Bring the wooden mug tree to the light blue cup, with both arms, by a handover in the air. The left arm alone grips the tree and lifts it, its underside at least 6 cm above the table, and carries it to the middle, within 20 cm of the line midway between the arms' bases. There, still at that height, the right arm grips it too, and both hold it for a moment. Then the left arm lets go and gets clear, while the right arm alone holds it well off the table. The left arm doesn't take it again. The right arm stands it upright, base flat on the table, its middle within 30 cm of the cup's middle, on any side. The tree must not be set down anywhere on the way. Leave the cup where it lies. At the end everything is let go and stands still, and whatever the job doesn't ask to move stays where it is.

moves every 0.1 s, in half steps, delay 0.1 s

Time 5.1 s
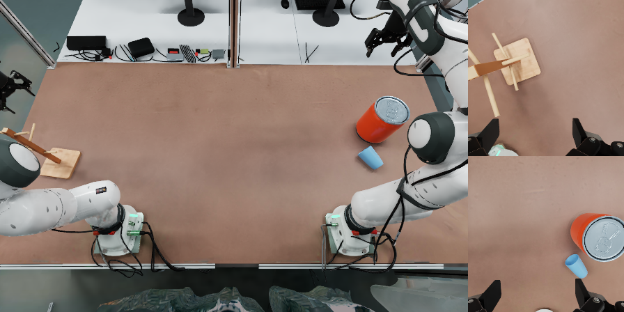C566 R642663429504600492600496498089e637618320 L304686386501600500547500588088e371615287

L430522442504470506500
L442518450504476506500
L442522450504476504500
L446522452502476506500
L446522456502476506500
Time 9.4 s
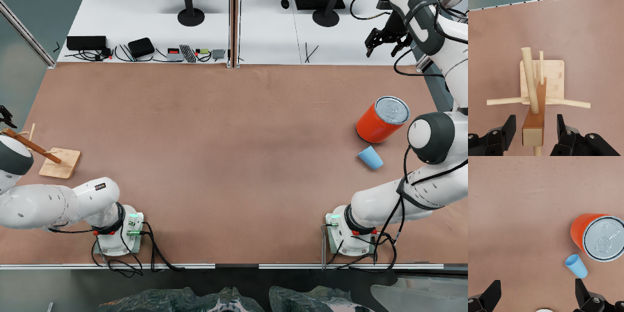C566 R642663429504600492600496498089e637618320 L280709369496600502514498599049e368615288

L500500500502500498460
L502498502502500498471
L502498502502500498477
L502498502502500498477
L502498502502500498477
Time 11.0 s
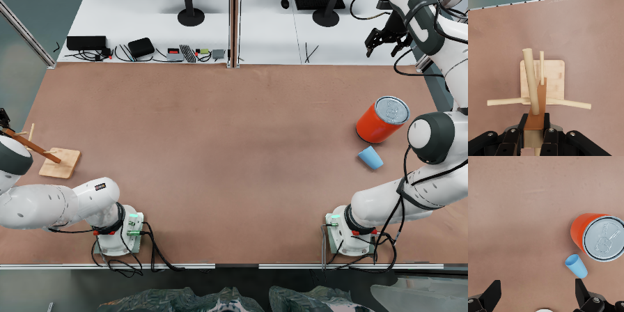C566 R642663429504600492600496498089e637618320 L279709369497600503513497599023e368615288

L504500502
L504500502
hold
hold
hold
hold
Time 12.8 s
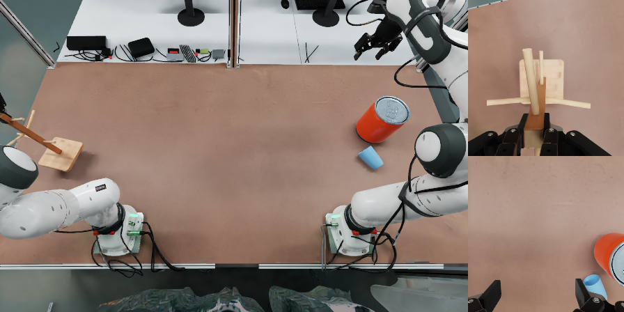C566 R629667430489599503599510513089e637616310 L292688373500600503524497597023e372616282

R442512476516482520500 L588464498500534506490
R442512476518482522500 L592476494500536506490
R442510476518482522500 L590484492500536506490
R444510476518482522500 L592486492502536506490
R444510476518480522500 L594486494502536506490
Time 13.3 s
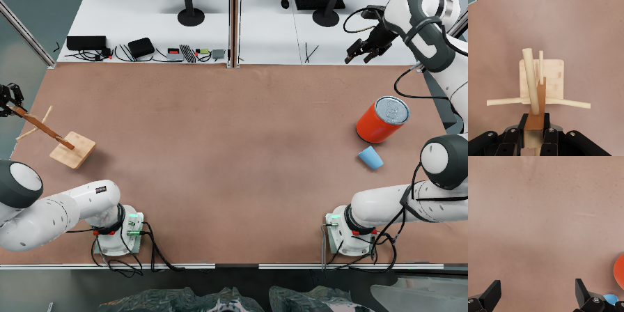C566 R620670428478597510595519524089e638615303 L309684377501600503545497589023e375617276

R444510478516482520500 L590486494502536504490
R444510478516482522500 L592486494502536504490
R444510480518482522500 L590486494502536506490
R446508480518482522500 L586488494502536506490
R448508478518482522500 L588488494502536506490
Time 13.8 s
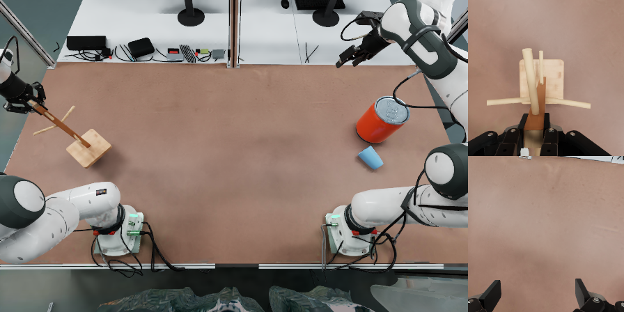C566 R610673427466593514589527536089e638615298 L327683380502600503565496576023e377619270

R448506478518482522500 L588488496502536506490
R450506478518482522500 L584486496502534506490
R448506478518482522500 L586486496502536506490
R448506478518482522500 L586486496504536506490
R448504480518484522500 L582488496504534506490
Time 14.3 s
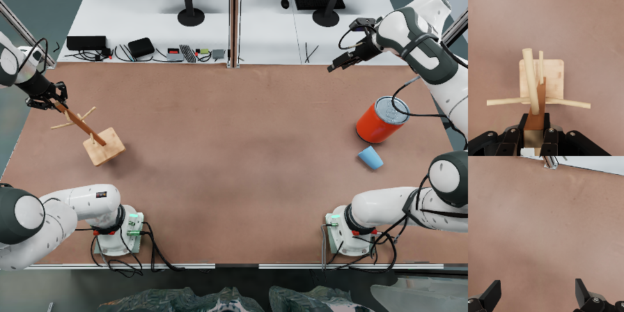C566 R601675426455587518581533548089e639615294 L345683383503600503581496558023e376621266

R448504480518484522500 L582488496504534506490
R448502480518484522500 L582488498502536506490
R450502480518484522500 L578488498502534506490
R450502480518484522500 L580488500502536506490
R450502480518482522500 L580488500504536504490
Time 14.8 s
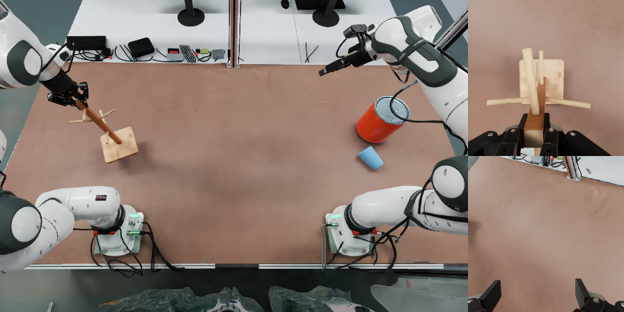C566 R592678424443580520572537559089e639615292 L363683385503600503593496537023e374621265

R452502480518484522500 L576488502504534504490
R450502482518484522500 L576490504502534504490
R450502482518484522500 L576490508502536506490
R452500482518484522500 L574490512502534506490
R452500484518484522500 L578490518502534506490
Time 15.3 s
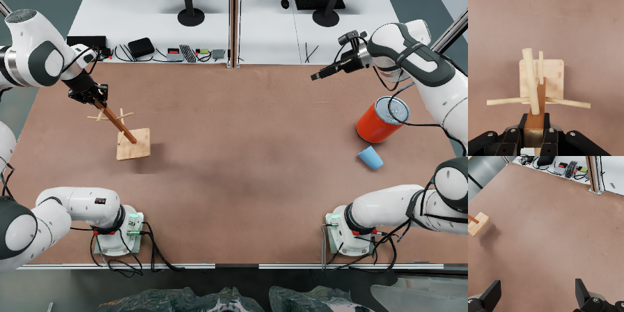C566 R583680422433571519561539569089e640615292 L381683385505600502599495514023e372621265

R450502484518484522500 L580490526502536504490
R452502486516486522500 L578488532504534504490
R450504490516486522500 L578488538504536504490
R450506492518484522500 L580488540504536504490
R452508496518484520500 L580488540502534504490
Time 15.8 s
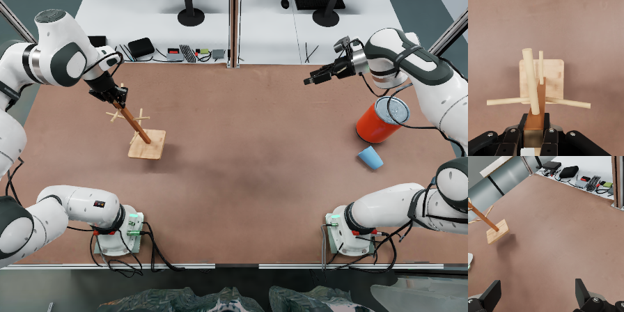C566 R574682419423561517548539579089e641615293 L397683386505600502599495490023e371620268

R452510498516484520500 L582488540502534504490
R450510498516486520500 L586486540502536504490
R450508498516486520500 L584486540504534504490
R448508494516484522500 L586486540504536504490
R448508494516482522500 L586488542504536504490
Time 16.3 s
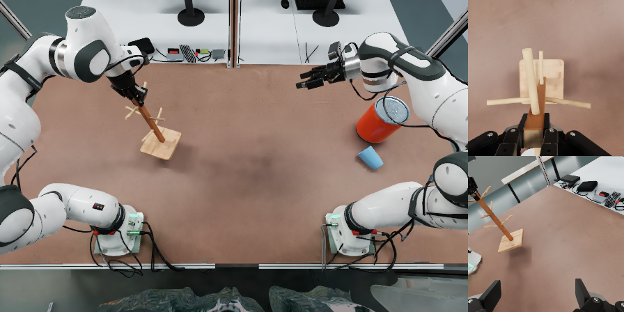C566 R565684418415551515536535586089e640615296 L414683389505600500594495466023e372617276

R450506492514482522500 L584488540504536504490
R450506494514484522500 L586488542502536502490
R448504496514484522500 L590488542502536502490
R450502498516484522500 L588486542502534502490
R450502498516484522500 L590486544504534502490
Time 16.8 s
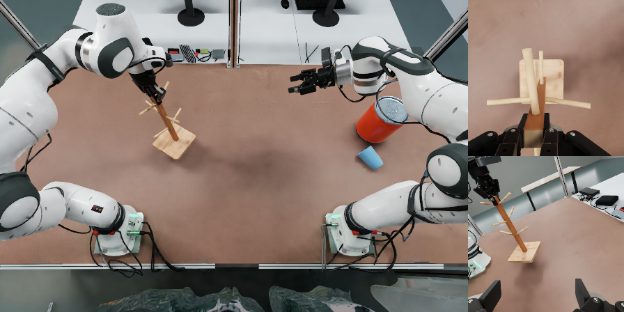C566 R556687416409541509523532592089e638615302 L431684392505600499583496445023e374616286

R448502500516484522500 L592488544504536502490
R448500502516484522500 L588488542504536502490
R446498504516484522500 L588488544504536502490
R446498506516484522500 L590488544504536502490
R446498508516484522500 L586486546506534504490
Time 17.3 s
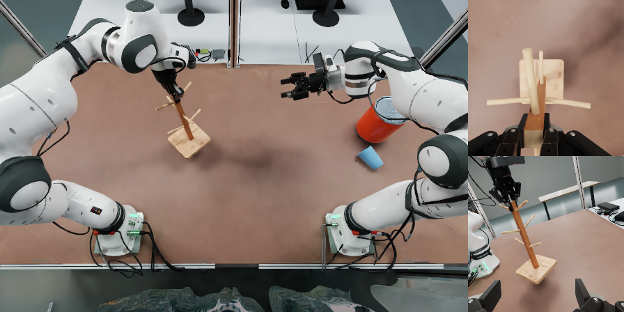C566 R548689413405530502510525596089e635616308 L449684394506600498568494427023e379615296

R446498508516484522500 L588488546506536504490
R444500508516484522500 L586488548506536506490
R446498508516486522500 L580488550506536506490
R444498508516486522500 L580488552508536508490
R442498508516484522500 L580486550508538508490
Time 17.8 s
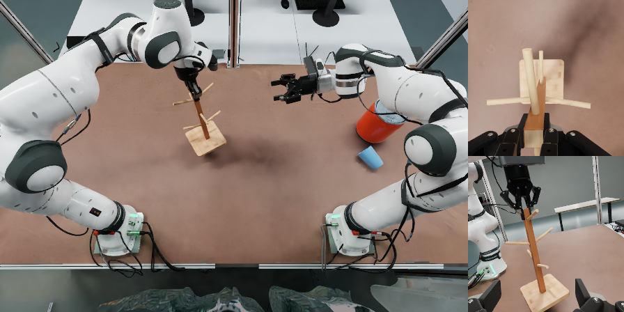C566 R539691412402519494497518598089e631618316 L468684397508600496549493413023e385617308

R442498506516484522500 L576486548506536510490
R442498506516486522500 L576486548506534508490
R446496508514486520500 L570486548506530508490
R450496506512488518500 L560486548508526508490
R458492508510490516500 L548486546508520508490
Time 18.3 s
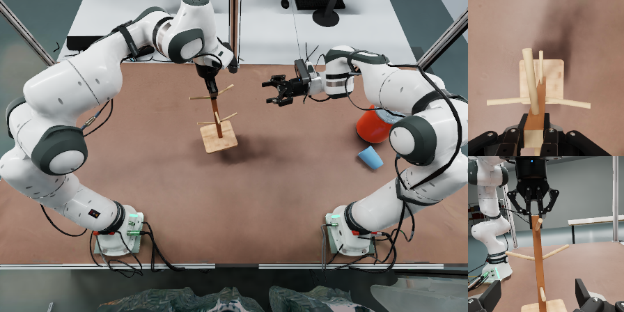C566 R531693410402509485485509599089e627621325 L484684400507600495528493404023e393621320

R466490510510494514500 L532484542508516508490
R468490508508496510500 L522482540508508506490
R470488508506500508500 L516482538508504506490
R472486506504500508500 L510482538508502506490
R474488506502500506500 L508484536508500508490
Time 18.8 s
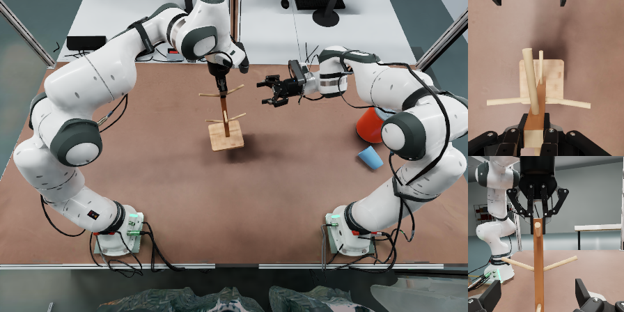C566 R526693410402506481481505598089e624623329 L492684402506600494520493402023e399625327

R476490506502502506500 L508484534508498508490
R476492508502502506500 L508486534508498506490
R474492508502502506500 L508486534508496506490
R478492508504502504500 L502486534508496506490
R480494510 L496486532510496508490
